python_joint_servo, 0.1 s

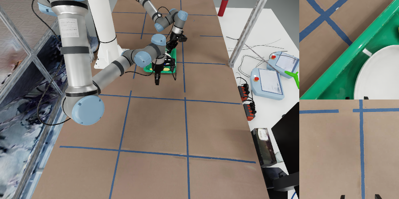R joints 44 -84 119 -91 119 57, 404 -371 160, 0 -1 -100, 0 -100 1, 47. L joints -38 -137 -68 -113 -136 -23, 477 72 48, -26 -26 -93, -66 -66 37, 25. Camera 435 -1116 982, -7 58 -81, 100 9 -2
right.servo_j([0.772, -1.458, 2.080, -1.582, 2.068, 0.991])
right.gripper.move(0.047)
left.servo_j([-0.659, -2.385, -1.192, -1.972, -2.370, -0.404])
left.gripper.move(0.025)

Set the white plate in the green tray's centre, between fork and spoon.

right.gripper.move(0.046)
left.servo_j([-0.676, -2.373, -1.258, -1.906, -2.382, -0.389])
left.gripper.move(0.024)
